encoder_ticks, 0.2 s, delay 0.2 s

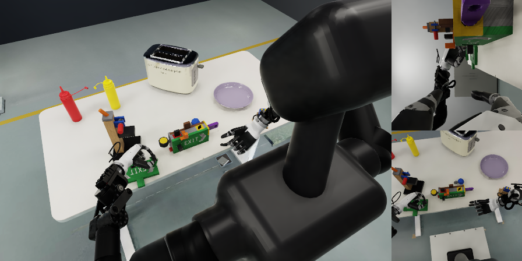R joints 93 -33 -50 83 66 21 -26, 361 -92 78, 29 96 0, -3 1 -100, 37, tips -21 113 186, -21 170 203, -34 117 152, -55 123 145, -76 129 139. L joints -14 30 -68 -83 94 -25 -6, 427 166 57, -14 -86 -49, 99 -16 0, 15, tips 21 137 171, 23 188 182, 30 145 130, 52 150 125, 74 154 119. Camera -105 274 811, 58 -31 -75, -47 -88 0
3111,1674,1480,2992,2802,2290,1750,37,-21,113,186,-21,170,203,-34,117,152,-55,123,145,-76,129,139,1891,2391,1275,1100,3123,1762,1983,15,21,137,171,23,188,182,30,145,130,52,150,125,74,154,119

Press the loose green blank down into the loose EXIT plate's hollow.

3111,1674,1480,2992,2802,2290,1750,44,-21,113,186,-21,170,203,-34,117,152,-55,123,145,-76,129,139,1856,2420,1316,1071,3193,1737,2053,0,21,137,171,23,188,182,30,145,130,52,150,125,74,154,119
